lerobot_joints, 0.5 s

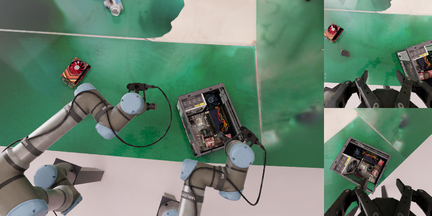R joints -86 -69 -112 -74 85 30, 421 -462 330, 28 -10 -95, -45 -89 -4, 88. L joints -118 -94 -88 -78 99 -45, 456 -16 336, 24 5 -97, 30 -95 3, 87. Camera 208 -202 1396, 25 8 -96, 32 -95 0
{"right_j1.pos": -86.1, "right_j2.pos": -69.3, "right_j3.pos": -111.7, "right_j4.pos": -73.6, "right_j5.pos": 84.6, "right_j6.pos": 30.0, "right_grip.pos": 100, "left_j1.pos": -117.9, "left_j2.pos": -93.7, "left_j3.pos": -88.2, "left_j4.pos": -78.4, "left_j5.pos": 98.6, "left_j6.pos": -45.4, "left_grip.pos": 100}

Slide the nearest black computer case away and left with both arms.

{"right_j1.pos": -90.3, "right_j2.pos": -76.5, "right_j3.pos": -111.2, "right_j4.pos": -71.7, "right_j5.pos": 84.9, "right_j6.pos": 39.2, "right_grip.pos": 100, "left_j1.pos": -125.9, "left_j2.pos": -113.0, "left_j3.pos": -68.7, "left_j4.pos": -85.2, "left_j5.pos": 94.8, "left_j6.pos": -62.8, "left_grip.pos": 100}
